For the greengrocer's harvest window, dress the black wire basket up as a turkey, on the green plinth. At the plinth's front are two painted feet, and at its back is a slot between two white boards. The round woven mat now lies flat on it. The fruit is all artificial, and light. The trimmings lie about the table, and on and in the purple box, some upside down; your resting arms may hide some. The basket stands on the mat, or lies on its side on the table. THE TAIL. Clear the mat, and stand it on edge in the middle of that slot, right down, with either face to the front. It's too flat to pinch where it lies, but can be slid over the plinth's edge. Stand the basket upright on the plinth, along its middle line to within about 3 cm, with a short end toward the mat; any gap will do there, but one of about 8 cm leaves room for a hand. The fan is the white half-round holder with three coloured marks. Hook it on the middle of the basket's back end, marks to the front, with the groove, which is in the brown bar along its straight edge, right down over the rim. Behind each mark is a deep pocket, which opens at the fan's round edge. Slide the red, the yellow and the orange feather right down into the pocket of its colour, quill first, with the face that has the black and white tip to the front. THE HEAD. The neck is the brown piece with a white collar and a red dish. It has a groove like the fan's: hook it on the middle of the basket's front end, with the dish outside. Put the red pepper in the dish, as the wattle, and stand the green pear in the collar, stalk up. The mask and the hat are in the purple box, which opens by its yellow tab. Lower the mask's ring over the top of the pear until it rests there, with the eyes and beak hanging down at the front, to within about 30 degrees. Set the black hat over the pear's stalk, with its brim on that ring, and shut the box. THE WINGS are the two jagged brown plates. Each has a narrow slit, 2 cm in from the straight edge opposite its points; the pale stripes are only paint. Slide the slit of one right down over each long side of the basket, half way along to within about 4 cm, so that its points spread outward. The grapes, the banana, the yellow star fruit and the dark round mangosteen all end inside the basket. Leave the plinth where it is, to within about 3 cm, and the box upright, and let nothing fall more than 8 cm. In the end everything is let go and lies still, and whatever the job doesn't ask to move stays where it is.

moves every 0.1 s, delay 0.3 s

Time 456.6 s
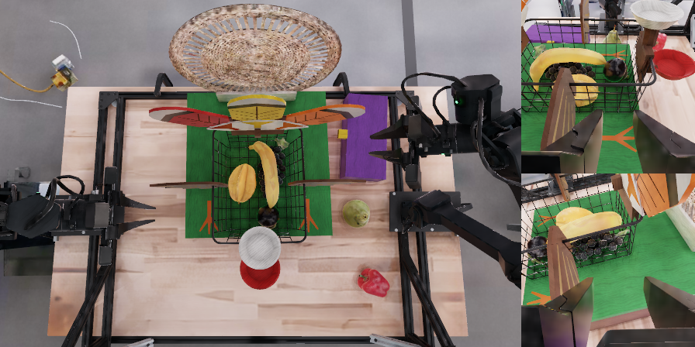C582 R564658285422562506520516597032 L449654250588548501501500400019

R532528484495518487500
R526521489496514491500
R516512494499508495500
R506505498500503498500
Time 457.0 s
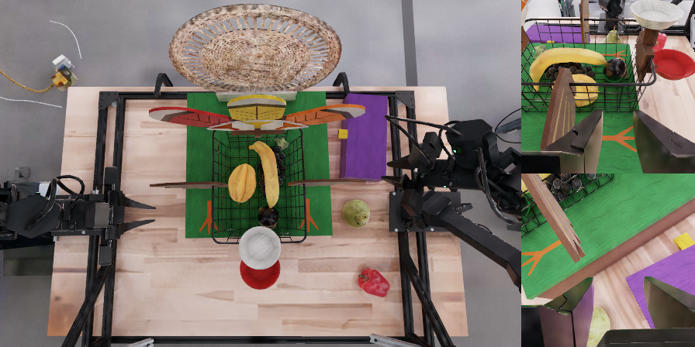C582 R579673273444581517553519583032 L449654250588548501501500400019

hold
hold
hold
hold
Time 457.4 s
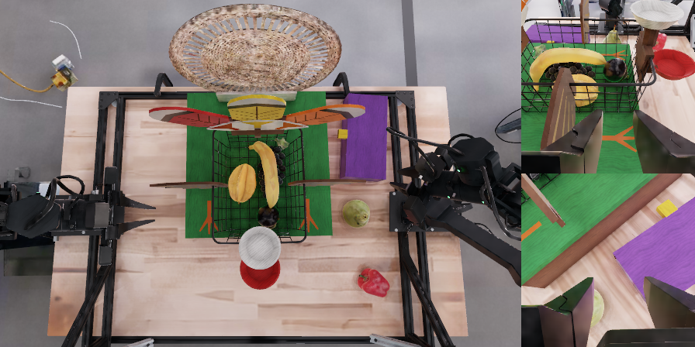C582 R583675271448583522559516579032 L449654250588548501501500400019

R499500499
R497501498498499500500
R494503497496499499500
R491504495494499498500
R488505491493498498500
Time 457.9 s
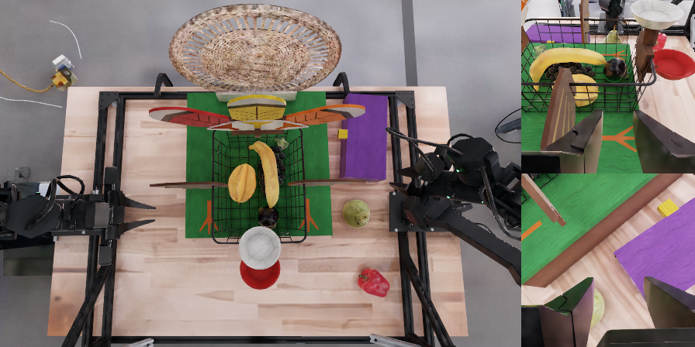C582 R583676271448583521559517579032 L449654250588548501501500400019

R486506488492498497500
R484508486491498496500
R482509482490498495500
R481511477490498493500
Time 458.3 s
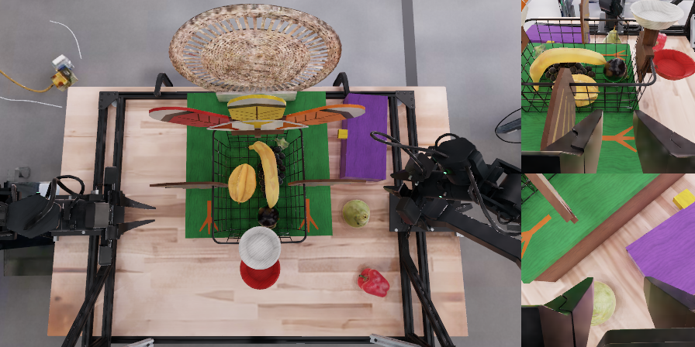C582 R578678268450586511557523579032 L449654250588548501501500400019

R481512473490498492500
R482513469491498491500
R484514466493498491500
R487516462495497490500
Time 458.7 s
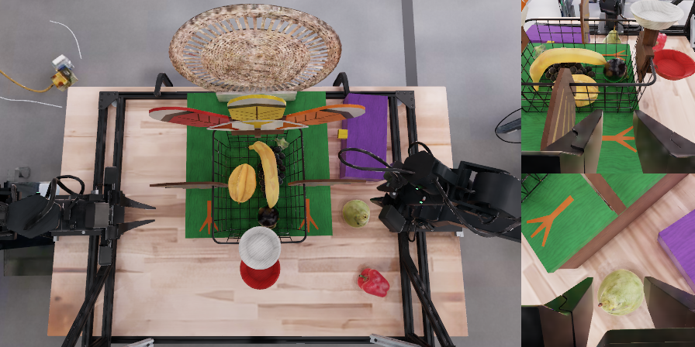C582 R572681260457590499557528577032 L449654250588548501501500400019

R491516459496498490500
R495517456498498489500
R500518454499499490500
R504518454501499491500
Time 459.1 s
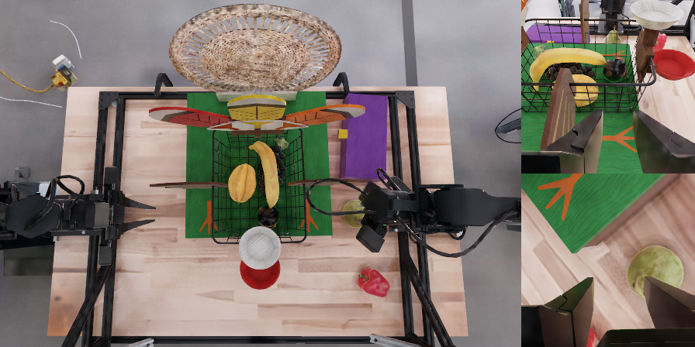C582 R566688246472595489558526577032 L449654250588548501501500400019

R508518455502498492500
R512518457504498493500
R516517458504498495500
R518517462505499496500
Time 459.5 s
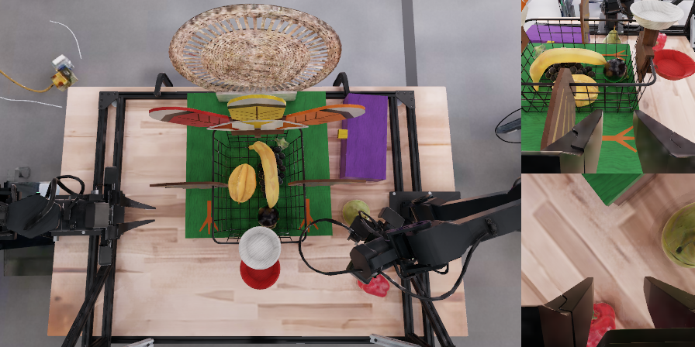C582 R567695228485598489560517578032 L449654250588548501501500400019

R521517467505500496500
R521514471505499498500
R520512475504499499500
R517511480503499500500
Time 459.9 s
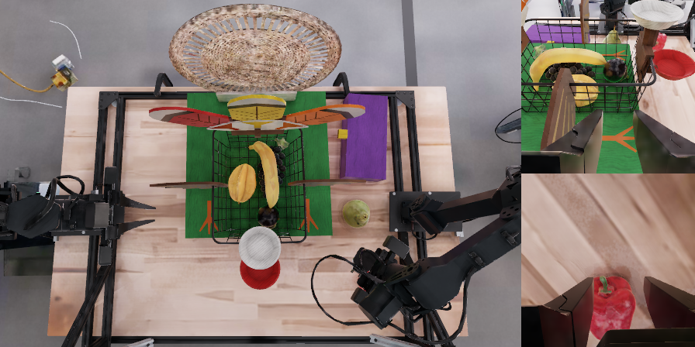C582 R574703213492600496558508581032 L449654250588548501501500400019

R515509484503500500500
R511506489
R507503494
R502501498
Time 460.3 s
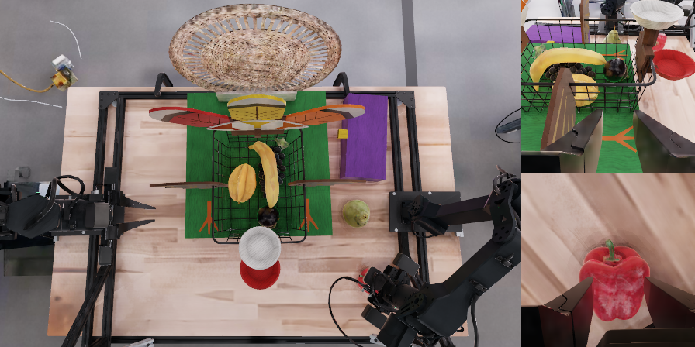C582 R582708203493600502557502582032 L449654250588548501501500400019

hold
hold
hold
hold
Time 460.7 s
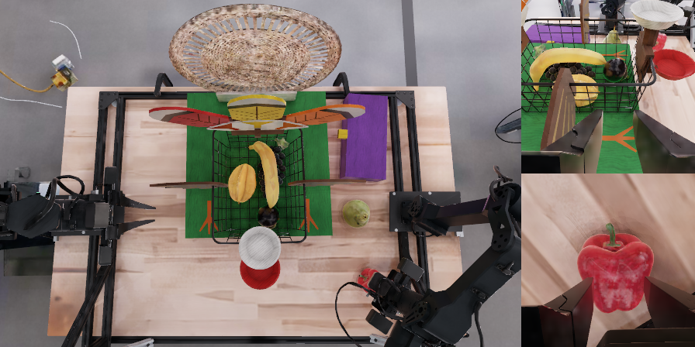C582 R584709202493600503557501582032 L449654250588548501501500400019

R500504500501499500540
R499508499501499501540
R498511500501500501536
R498511500501500500517
R499508500500500500506
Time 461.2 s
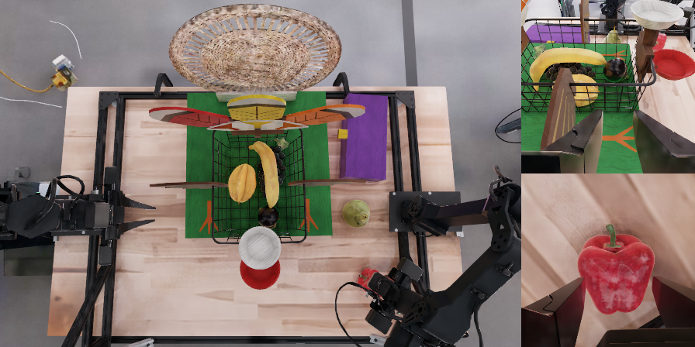C582 R584710202493600504557501582053 L449654250588548501501500400019

R499507500
R499508501
R499508500
R499507500
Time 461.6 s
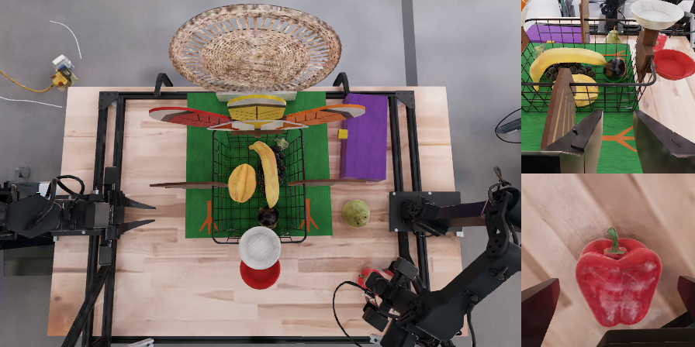C582 R583713202492600504557501582079 L449654250588548501501500400019

R499506500
R499505500
R499505500
R499505500
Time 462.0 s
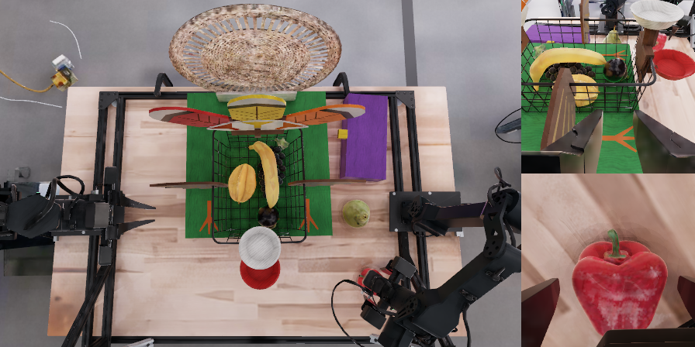C582 R583717202492600504557501582079 L449654250588548501501500400019

R499505500
R499505501
R500505500
R500505500
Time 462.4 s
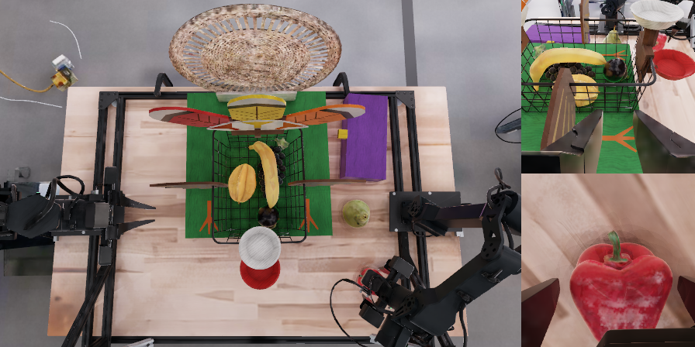C582 R583718202492600504557501582079 L449654250588548501501500400019

R499505500
R499505500
R500505500
R500505500
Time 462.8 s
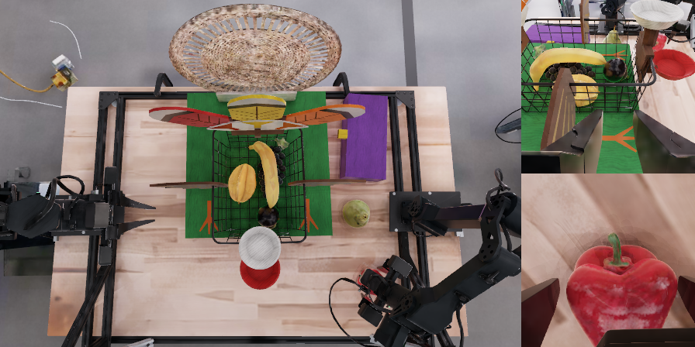C582 R583720202492600504557501582079 L449654250588548501501500400019

R499503500
hold
hold
hold
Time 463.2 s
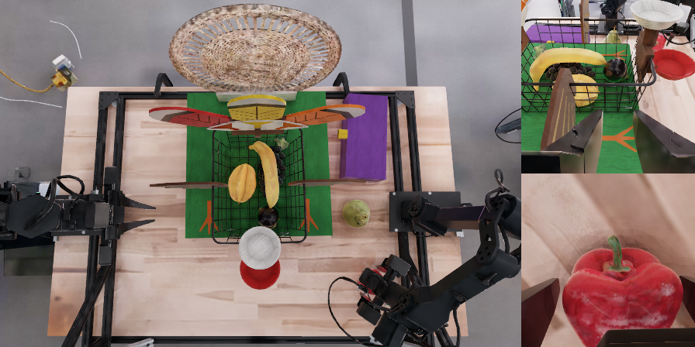C582 R582722202492600504557501582079 L449654250588548501501500400019

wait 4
R501500500501500500460
R500500500501500500460
R500500500500500500460
R500500500500500500460
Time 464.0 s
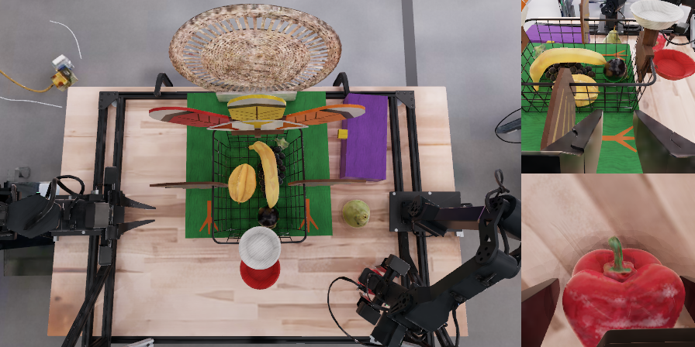C582 R582722202492600504557501582073 L449654250588548501501500400019

R500500500500500500460
R500500500500500500460
hold
hold
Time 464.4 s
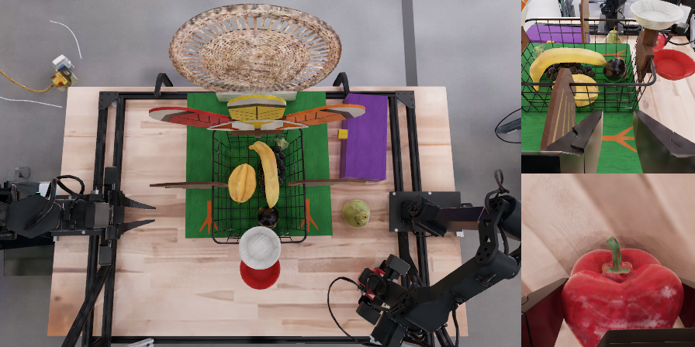C582 R582723203492600505557501582065 L449654250588548501501500400019

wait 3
R492490496498501502490
R471464490492505508490
R447429489485509517490
R436400498482512523490
R442390515483514525490
R457400526486513523490
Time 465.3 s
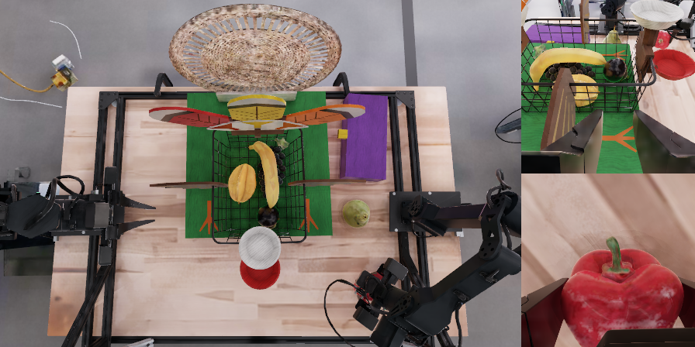C582 R575713200485599498560511579065 L449654250588548501501500400019

R477433524491509515490
R493471511497504506490
R499494502
hold
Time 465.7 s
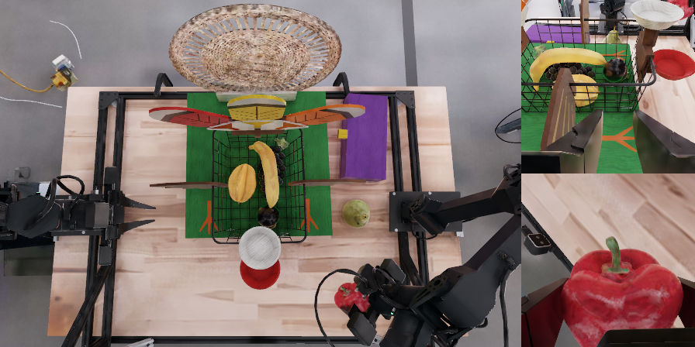C582 R554675204454587483563546562065 L449654250588548501501500400019

hold
hold
hold
hold
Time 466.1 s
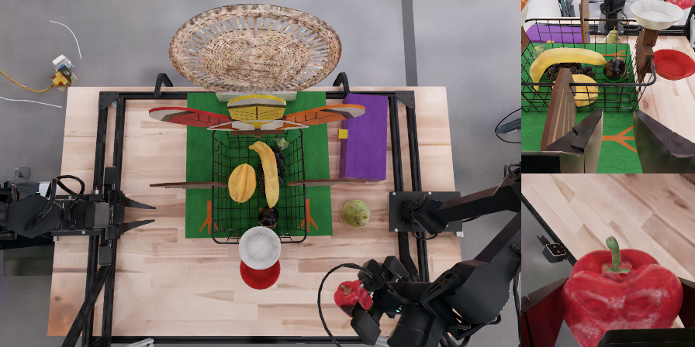C582 R553671206451586483563548561065 L449654250588548501501500400019

R496499501501500501490
R487496501504500503490
R473491500509500505490
R460488500514499506490
R450487502517500507490
R444489503519500507490
R441492505522500506490
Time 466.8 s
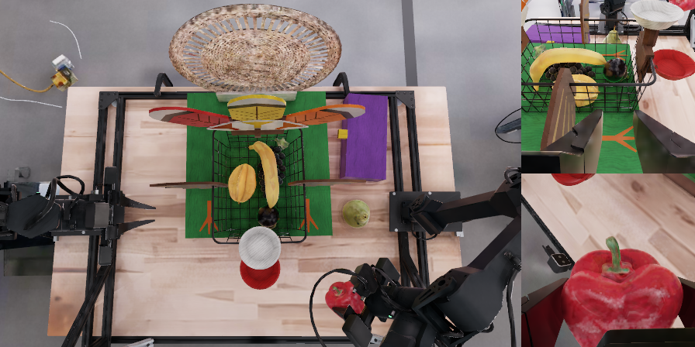C582 R543668206446584491560545566065 L449654250588548501501500400019

R441495507523500505490
R445499509522500504490
R451501510520501503490
R459503509517501502490
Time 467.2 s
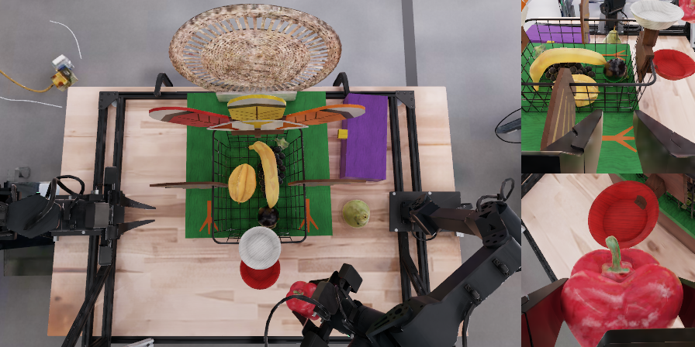C582 R523665207440579511556532576065 L449654250588548501501500400019

R469504508513501501490
R482503506508500500490
R493502502504500500490
hold
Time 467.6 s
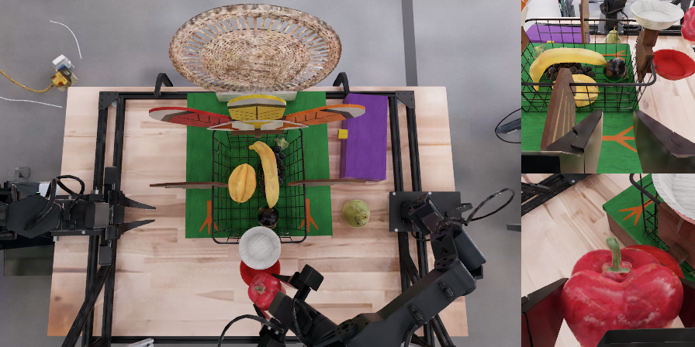C582 R504666210438572531556513582065 L449654250588548501501500400019

hold
hold
hold
hold
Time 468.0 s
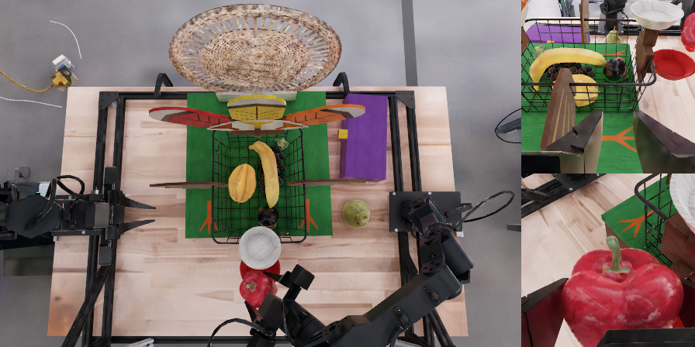C582 R501667211437570535555508583065 L449654250588548501501500400019

hold
R500504503501500497490
R501508506502500495490
R500507506501500496490
R500506505
R500506506
R500506506
